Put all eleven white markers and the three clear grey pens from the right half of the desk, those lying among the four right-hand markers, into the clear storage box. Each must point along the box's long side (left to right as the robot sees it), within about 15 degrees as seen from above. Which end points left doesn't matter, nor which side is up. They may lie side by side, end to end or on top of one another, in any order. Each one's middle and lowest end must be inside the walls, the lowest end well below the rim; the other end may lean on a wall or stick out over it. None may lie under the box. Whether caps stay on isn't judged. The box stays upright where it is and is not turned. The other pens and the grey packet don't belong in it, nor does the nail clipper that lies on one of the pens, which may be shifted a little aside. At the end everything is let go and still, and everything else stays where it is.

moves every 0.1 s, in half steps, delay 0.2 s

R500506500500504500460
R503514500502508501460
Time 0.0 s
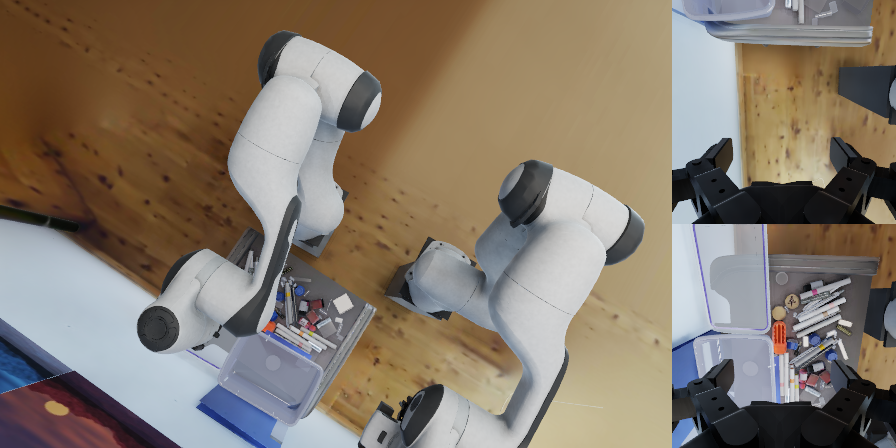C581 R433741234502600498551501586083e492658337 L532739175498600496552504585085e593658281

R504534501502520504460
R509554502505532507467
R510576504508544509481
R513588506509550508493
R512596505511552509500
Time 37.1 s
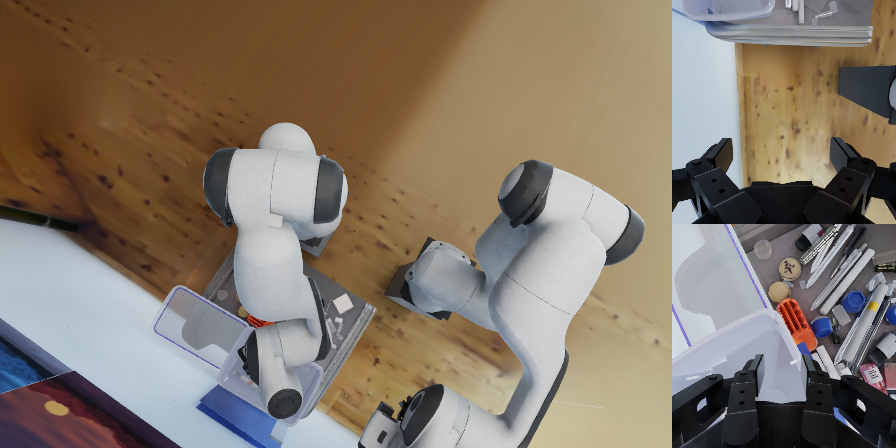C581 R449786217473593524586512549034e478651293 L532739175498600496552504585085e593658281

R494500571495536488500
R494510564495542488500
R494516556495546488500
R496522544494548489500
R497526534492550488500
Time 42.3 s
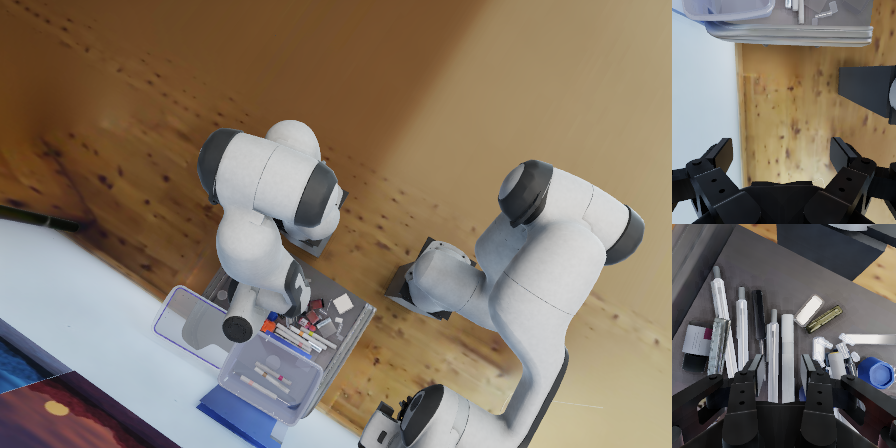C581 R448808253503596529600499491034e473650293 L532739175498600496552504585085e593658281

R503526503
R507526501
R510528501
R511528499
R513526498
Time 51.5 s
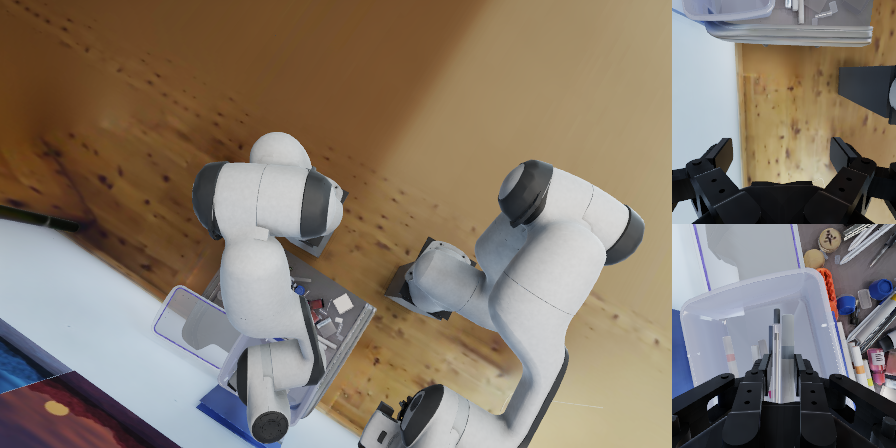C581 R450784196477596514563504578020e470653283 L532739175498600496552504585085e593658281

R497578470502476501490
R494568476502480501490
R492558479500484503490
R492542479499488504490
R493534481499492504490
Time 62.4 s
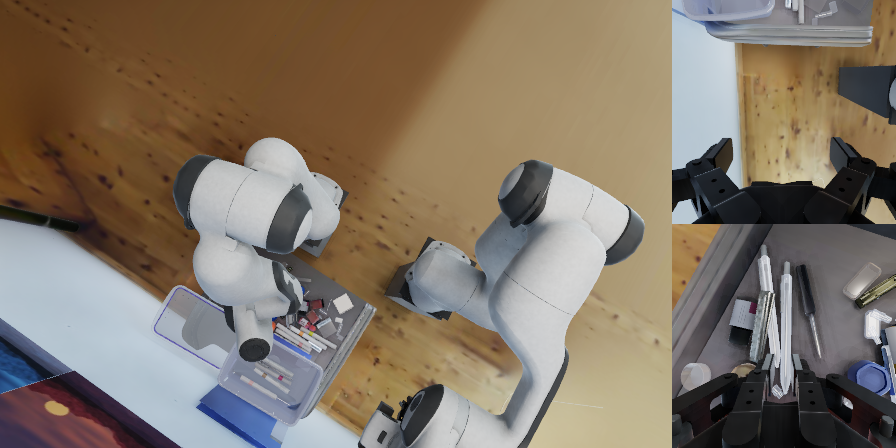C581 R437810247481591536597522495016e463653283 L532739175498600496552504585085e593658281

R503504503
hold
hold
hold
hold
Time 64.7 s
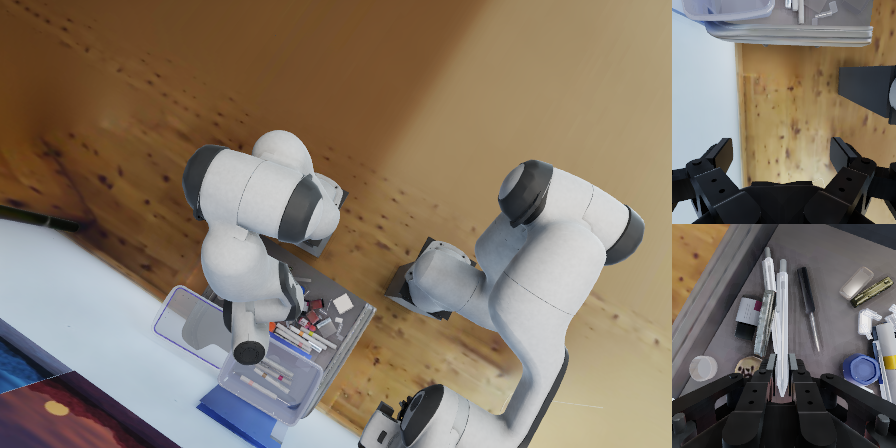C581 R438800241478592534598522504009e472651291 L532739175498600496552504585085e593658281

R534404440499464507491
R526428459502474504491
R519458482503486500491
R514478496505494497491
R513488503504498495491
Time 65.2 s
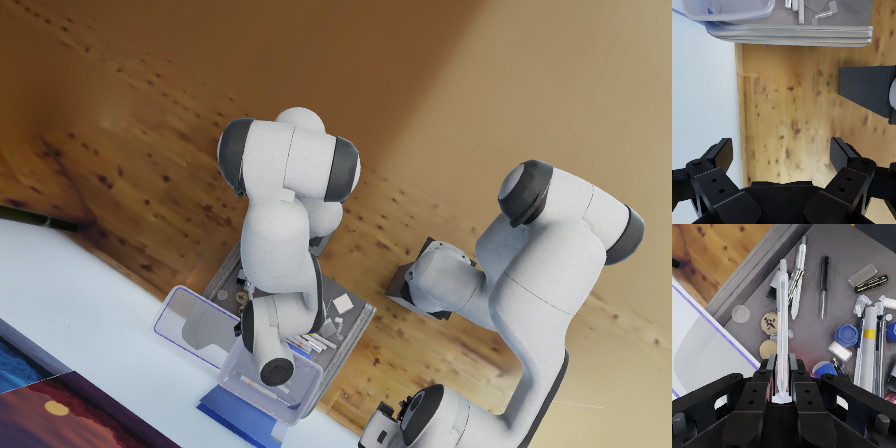C581 R442786230466590526593529522009e482650300 L532739175498600496552504585085e593658281

R514490505504500495491
R513490503504500495491
R513490503504500495491
R511490502
R508490499
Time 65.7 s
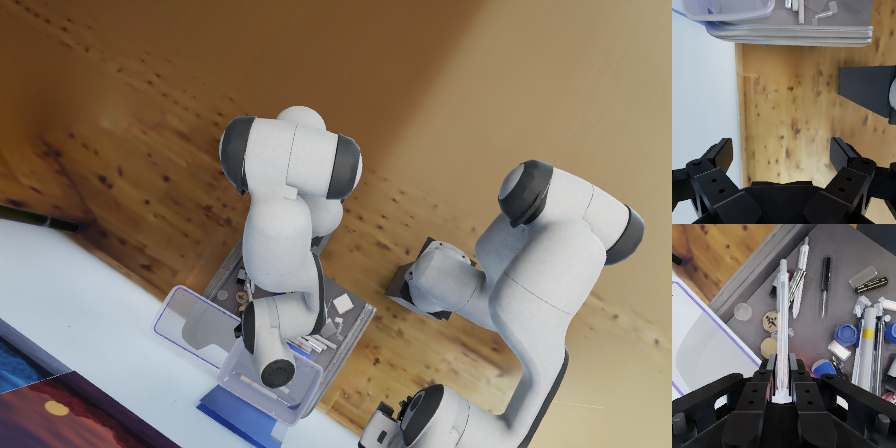C581 R443785231468591527594526523009e482650301 L532739175498600496552504585085e593658281

R506492500
R502494501
hold
hold
hold
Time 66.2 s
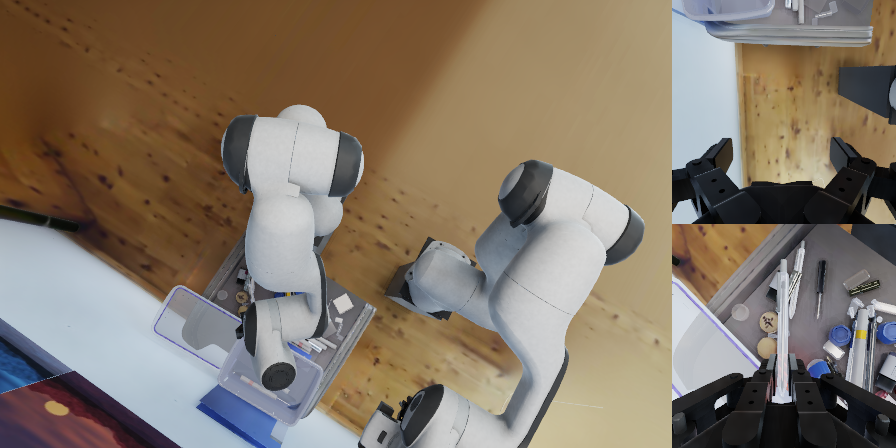C581 R444784230468591528594526523009e483650302 L532739175498600496552504585085e593658281

R500504503
R500504503
R500504503
R500504503
hold
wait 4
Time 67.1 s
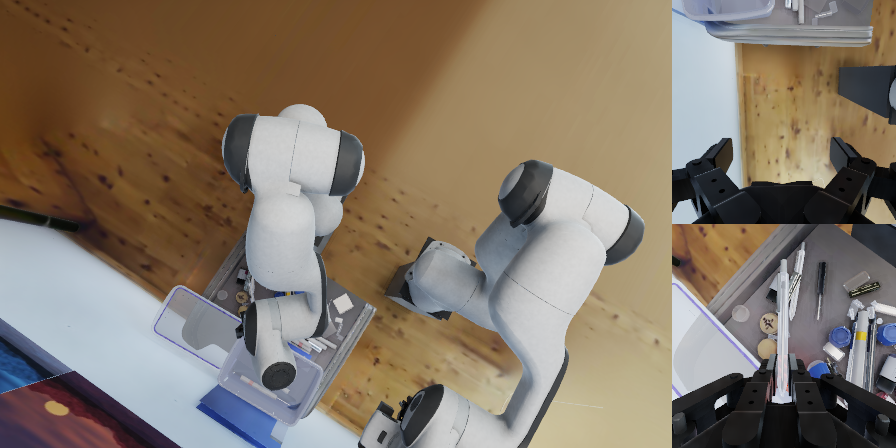C581 R444784231468590528594526524009e483650302 L532739175498600496552504585085e593658281

R503500487499496502491
R506500478499492502491
R515500449499480504491
R525498423498470506491
R519500426499472507491
R523504416499470507491
R522512408499466507491
R522516408500468506491
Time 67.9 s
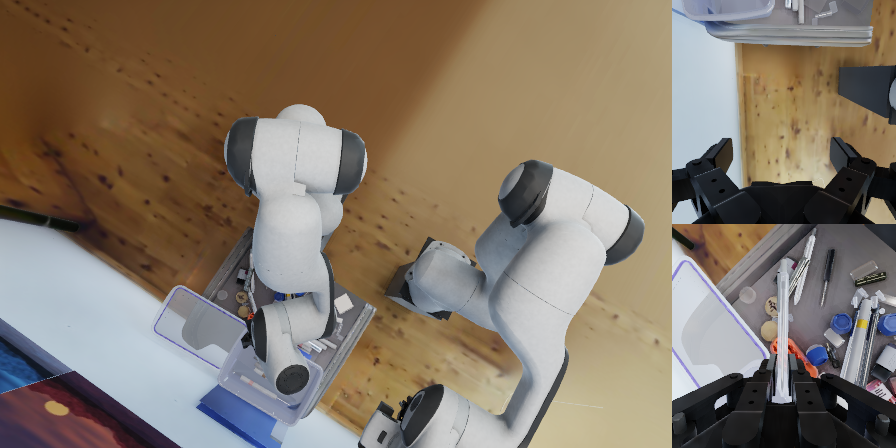C581 R448782222460589520588531537009e483650300 L532739175498600496552504585085e593658281

R529518400499466504491
R531520394499466504491
R529520400498470506491
R531520397496468505491
R534520391496466505491
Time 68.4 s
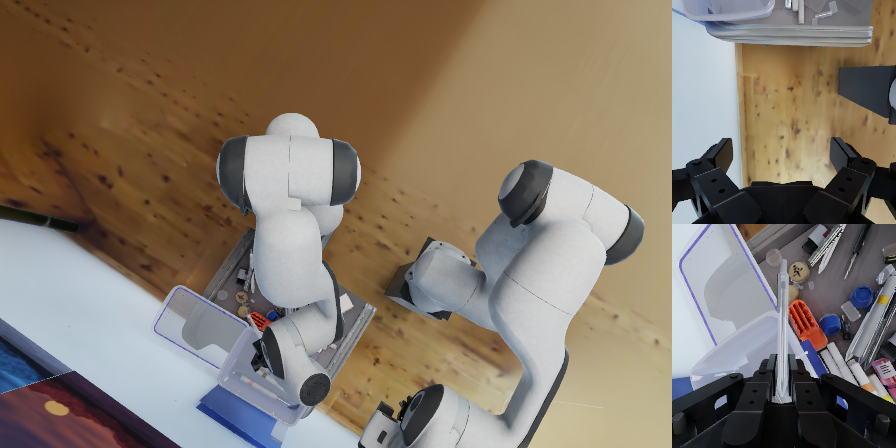C581 R452781209454588511577534553009e481650294 L532739175498600496552504585085e593658281

R530518399495470503491
R530524396495468503491
R529530390495466503491
R525532402495470503491
R515558412494472500491
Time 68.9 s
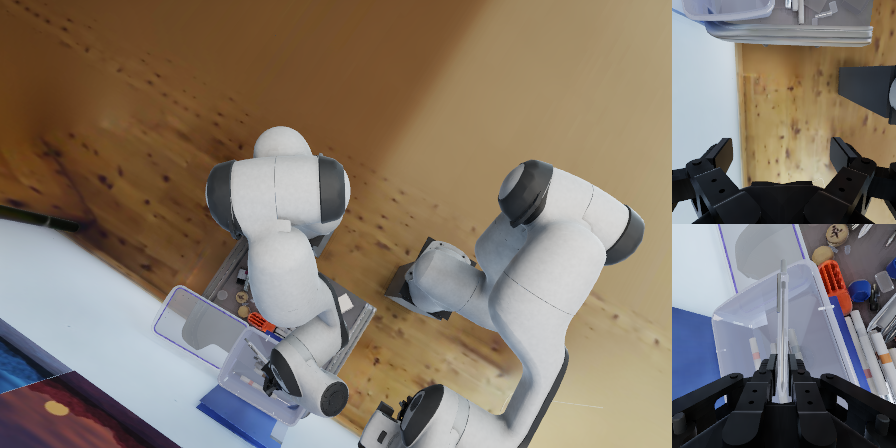C581 R457781194449586497562539568009e476652286 L532739175498600496552504585085e593658281

R503582420496474499491
R495596429497476497491
R493584444500484497491
R492580451501486496491
R492572451498488496491
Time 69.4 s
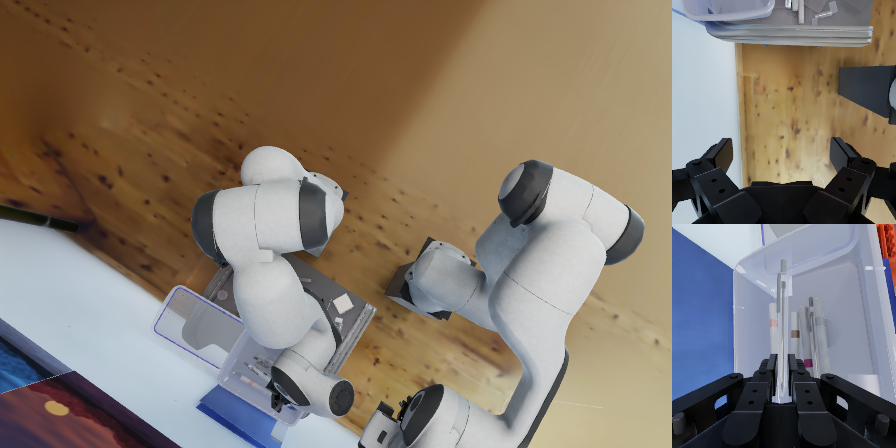C581 R458790183449585487548540578009e469656275 L532739175498600496552504585085e593658281

R493564454497488497491
R491560458496490499491
R495552464496492499491
R495548466496496499491
R496544468
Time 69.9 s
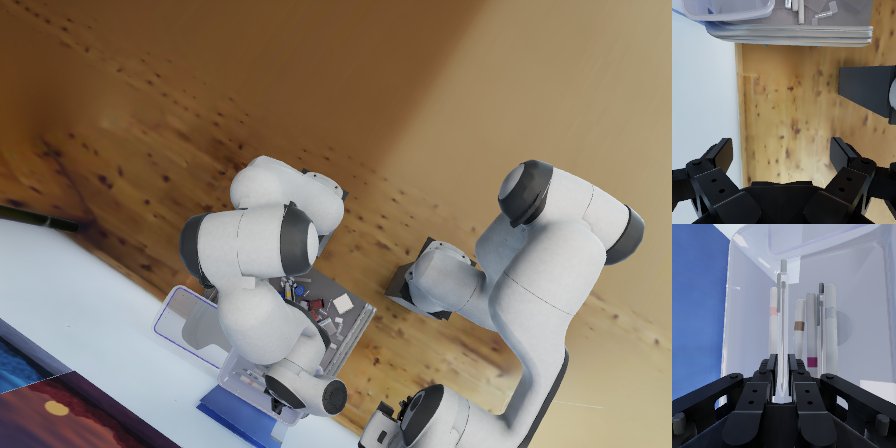C581 R457798180451586484543539581009e464660267 L532739175498600496552504585085e593658281

R496542468
R494542468
R495540469
R494540471
R494538471
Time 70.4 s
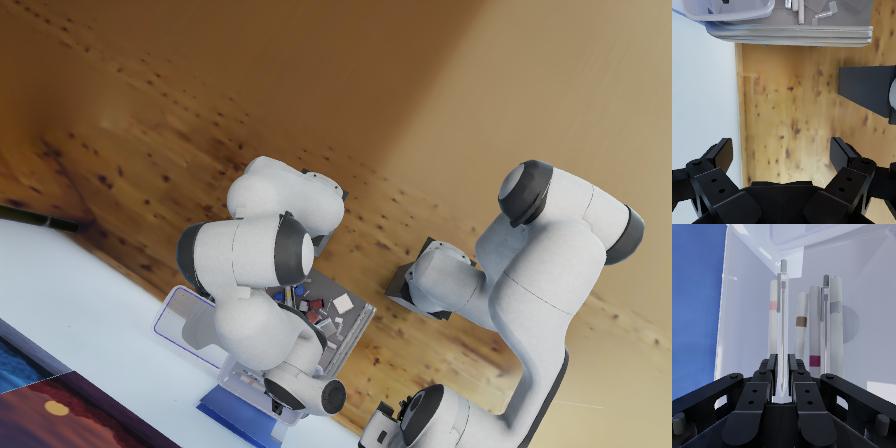C581 R457801178451586484542539582009e463662264 L532739175498600496552504585085e593658281

R494534473496500499514
R495530475496500499509
R496528478496500499509
R496526478
R496524478
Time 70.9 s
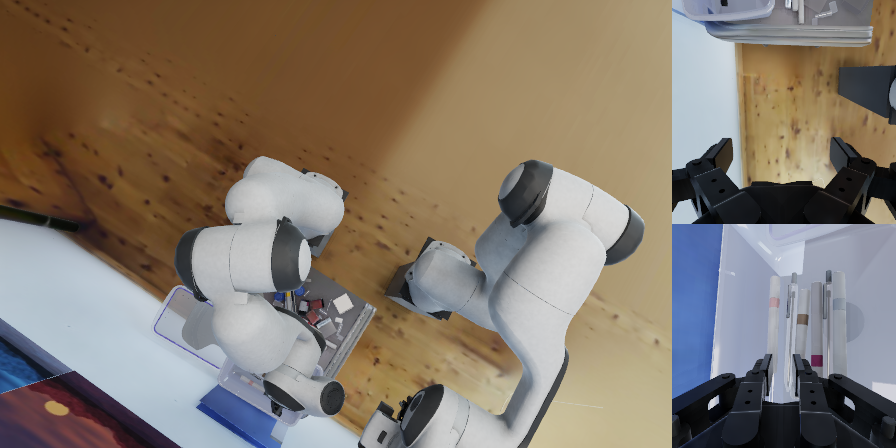C581 R457802178451586484542539582019e462663262 L532739175498600496552504585085e593658281

R497524482
R499520486
R501512493
R501504496
R501496498
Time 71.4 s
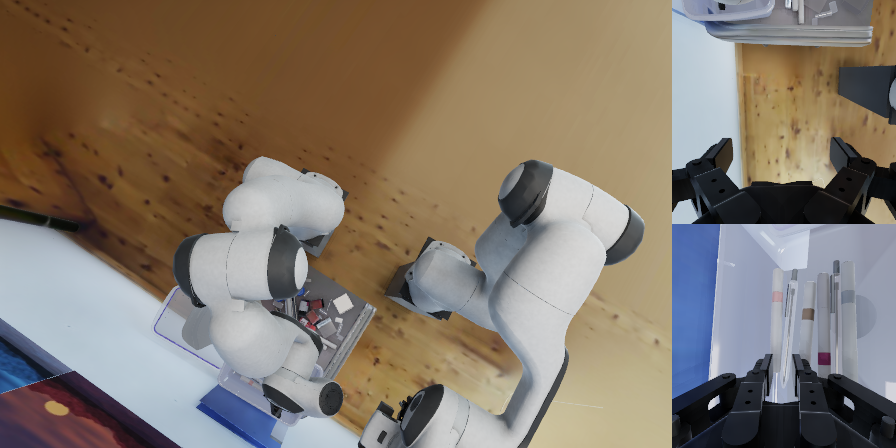C581 R456806175452586483543540581018e460665260 L532739175498600496552504585085e593658281

R500490500
R500490503
R499492504
R498492506
R498492506
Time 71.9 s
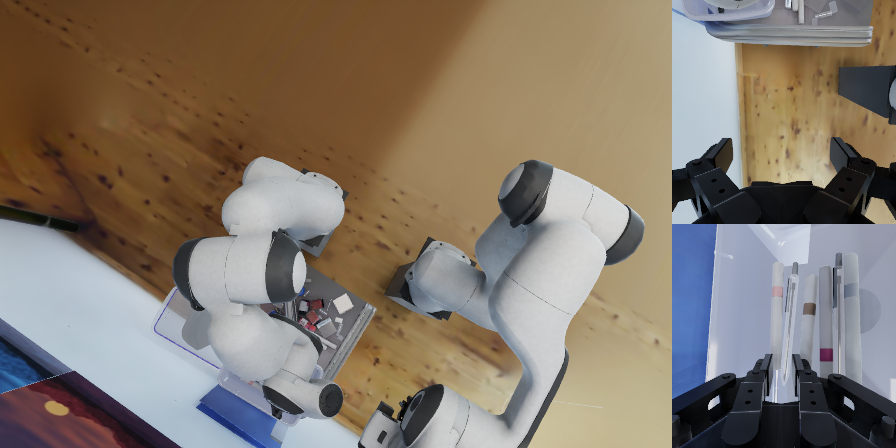C581 R456806174452586483543540581018e460666259 L532739175498600496552504585085e593658281

R498492506
R498492506
R498492506
R498492506
R499494507
R499498507
R500500506
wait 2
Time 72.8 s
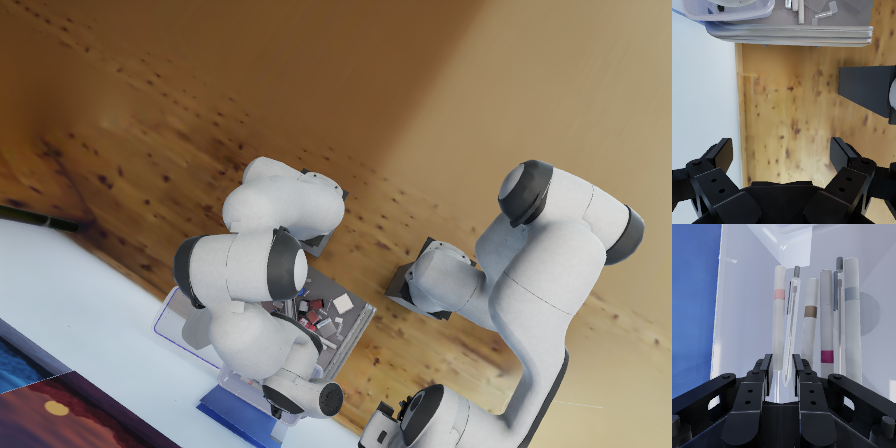C581 R456805175452586482542541581018e460665260 L532739175498600496552504585085e593658281

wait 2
R503490503
R506478508
R512442523500514500500
R520410538501528498500
R520382562503540500500
R514366581506544502500
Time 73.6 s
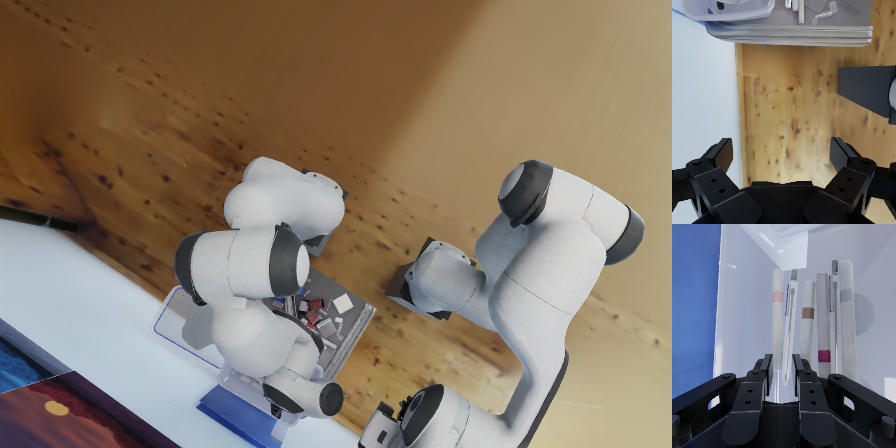C581 R458799177452587486551540576018e464661266 L532739175498600496552504585085e593658281

R497398598510536501500
R482436609514528499500
R469472614515522495500
R472494590515516495500
R472502587515514492500
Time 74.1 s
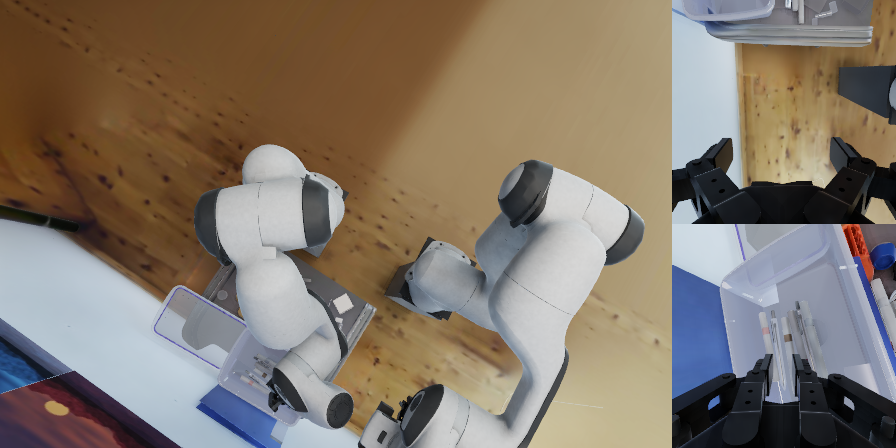C581 R458783192450587500566538564018e473653281 L532739175498600496552504585085e593658281

R475504587514514491500
R474502594515516489500
R478498574511510491500
R477496575511510491500
R477496581512512489500
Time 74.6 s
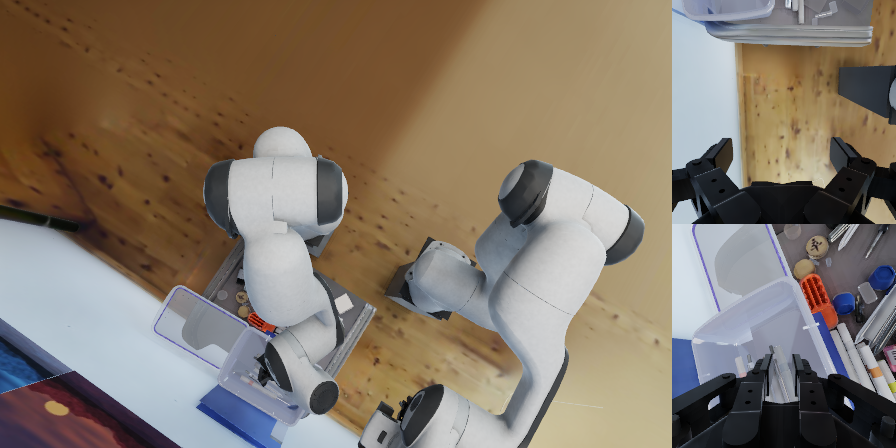C581 R453784206454588510574532559018e477651289 L532739175498600496552504585085e593658281

R475498590512514486500
R479496572509510489500
R477498575509512489500
R477502581511516488500
R474508591513520485500
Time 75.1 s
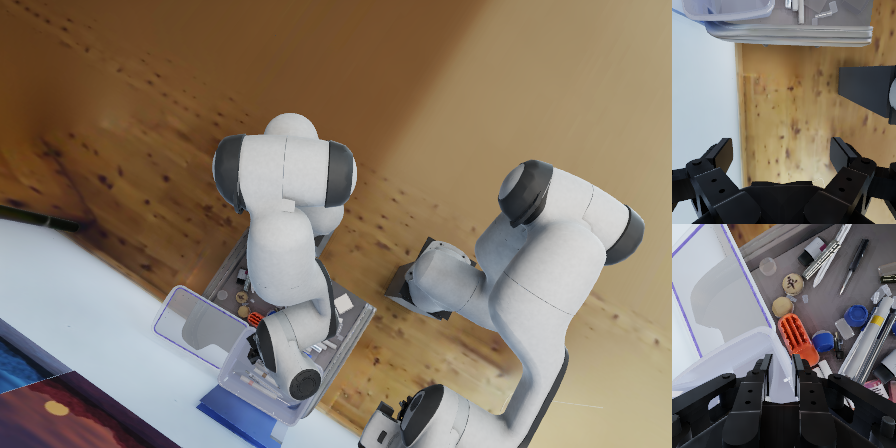C581 R448784220459589518580526553018e480650297 L532739175498600496552504585085e593658281

R478506571511516488500
R476512570512520486500
R475518571512526484500
R479518564512526484500
R474526570511530481500
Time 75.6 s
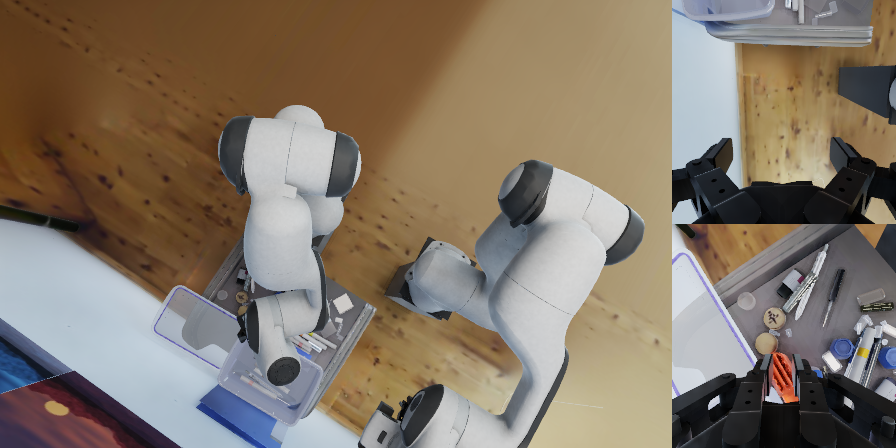C581 R443787233467590528589519542018e481650302 L532739175498600496552504585085e593658281

R472534571511536478500
R482528554511528481500
R482538554510528479500
R487546555510530477500
R491548550510528477500
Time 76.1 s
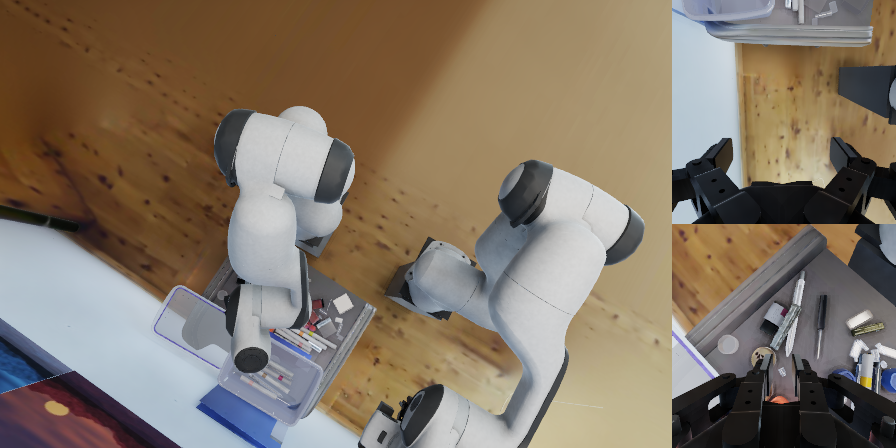C581 R436791245480591536597512523018e479650301 L532739175498600496552504585085e593658281

R493556547508520478500
R498558538506512481500
R502556531503508484500
R503550527503504487500
R500544521504502490500
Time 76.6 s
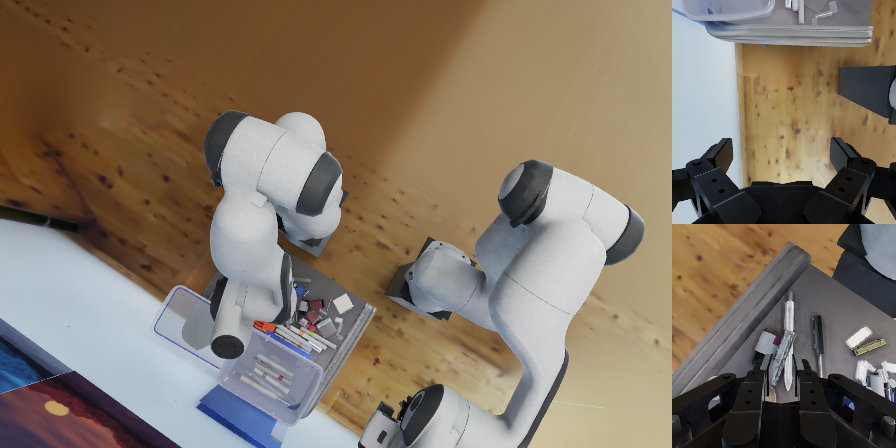C581 R434798255492591541599505509018e475650298 L532739175498600496552504585085e593658281

R497536519502500491500
R496530510504498493500
R495528509502498494500
R495528509502496494500
R495530509502496494500
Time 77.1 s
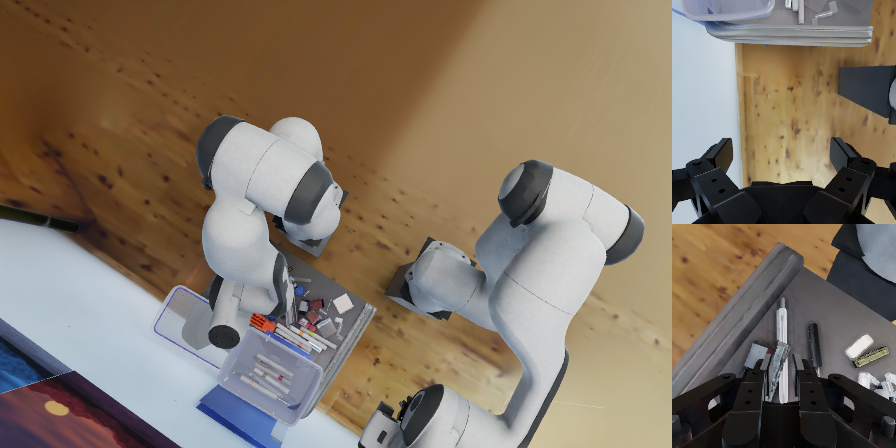C581 R434802259495591541600502506018e472650296 L532739175498600496552504585085e593658281

R495530512504496495500
R496530510504498495500
R498526506504498495500
R499522502504498495500
R497520500504498495500
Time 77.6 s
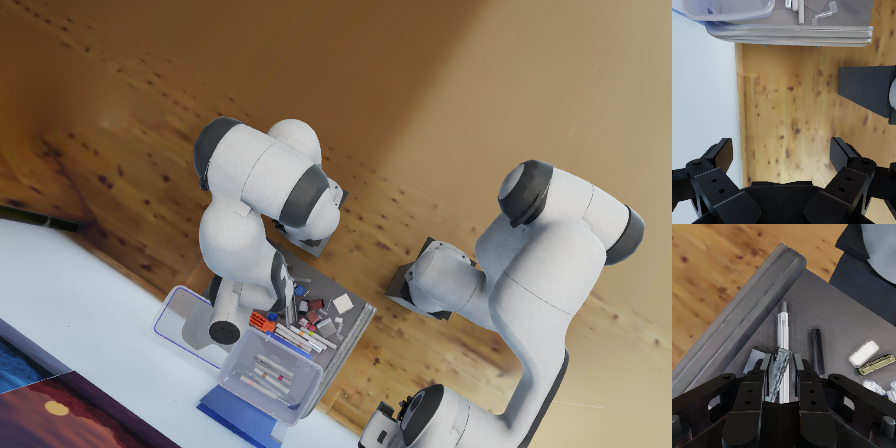C581 R434804261495591541600502507018e471650295 L532739175498600496552504585085e593658281

R497518497
R497518497
R497518497
R497516497
R498512496
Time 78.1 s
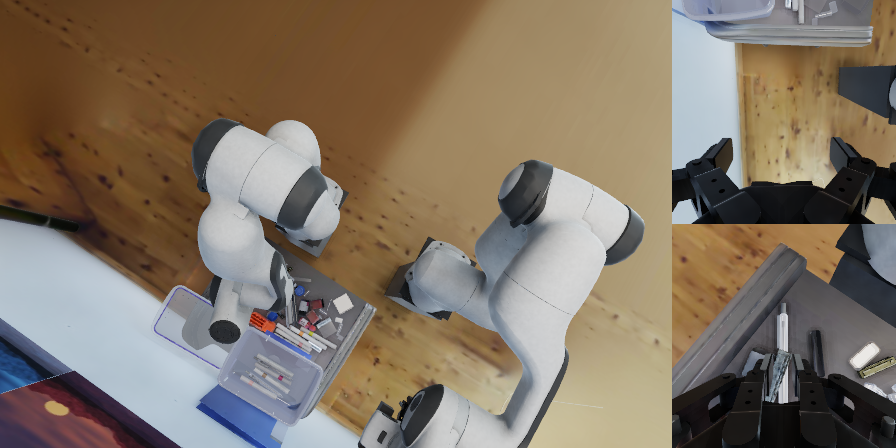C581 R434805262495591542600501508018e469650294 L532739175498600496552504585085e593658281

R497508495
R498502493
R498498496
R500496500
R502494501
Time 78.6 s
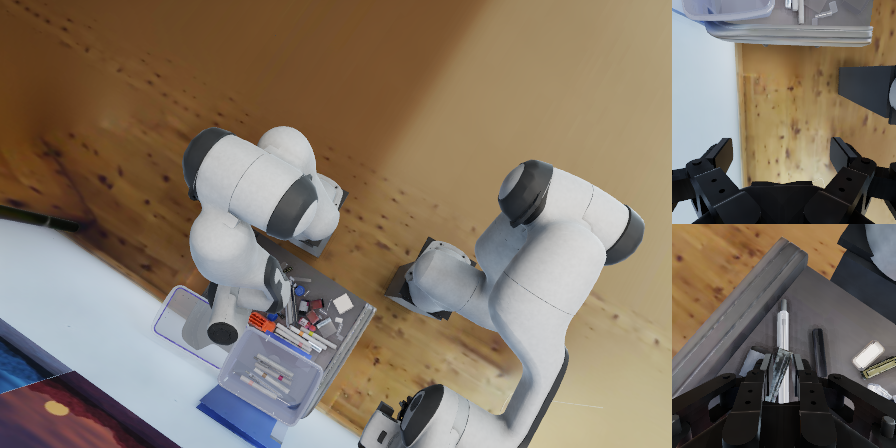C581 R433807261497590543600499508018e466651291 L532739175498600496552504585085e593658281

R502494504
R502494504
R502494504
R502494504
R502494504
R500494503
R500494503
R499494504
R500494516
R499494526
R498498538
R495502546
R493504542
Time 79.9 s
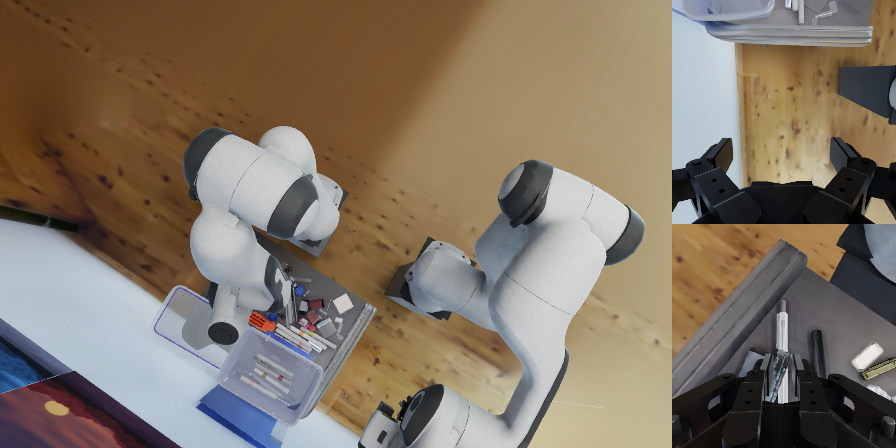C581 R434806263497590543600500508018e467651292 L532739175498600496552504585085e593658281

R495512530
R496518517494500500500
R496520510493500499500
R498522506
R499522504
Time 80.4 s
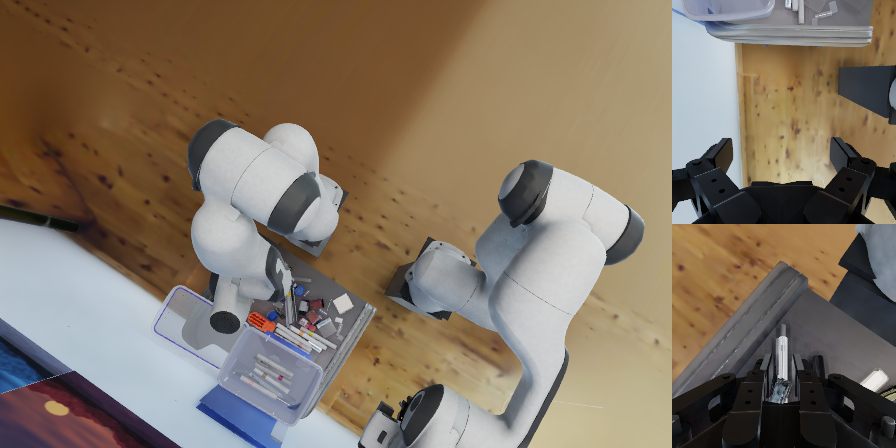C581 R433808269496590544600501508018e468651294 L532739175498600496552504585085e593658281

R499524504
R500526503
R502526501
R503526500
R504526498
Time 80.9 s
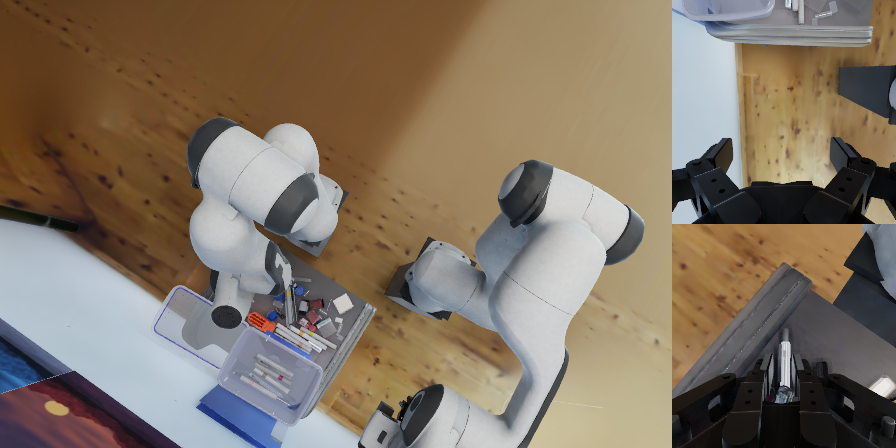C581 R432808271494590543600502509018e467651294 L532739175498600496552504585085e593658281

R505526497
R504526495500502494500
R504524495500502494500
R504524495500502494500
R502522494497502495500
